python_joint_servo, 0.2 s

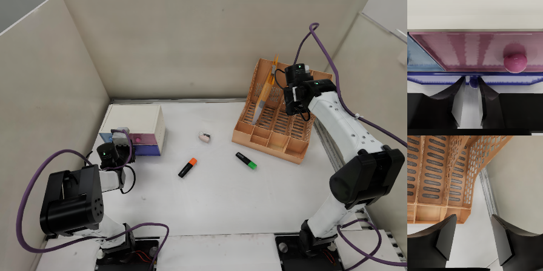R joints 9 98 101 -54 38 0, 416 -344 263, 58 -53 -61, -26 -84 48, 54. L joints 13 89 26 42 14 6, 389 358 68, 94 -3 -35, -4 -100 -1, 21. Camera -124 53 795, 62 -2 -78, -3 -100 0
right.servo_j([0.152, 1.715, 1.761, -0.938, 0.665, 0.008])
right.gripper.move(0.054)
left.servo_j([0.222, 1.553, 0.452, 0.732, 0.239, 0.110])
left.gripper.move(0.021)

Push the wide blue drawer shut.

right.gripper.move(0.055)
left.servo_j([0.211, 1.583, 0.469, 0.750, 0.234, 0.091])
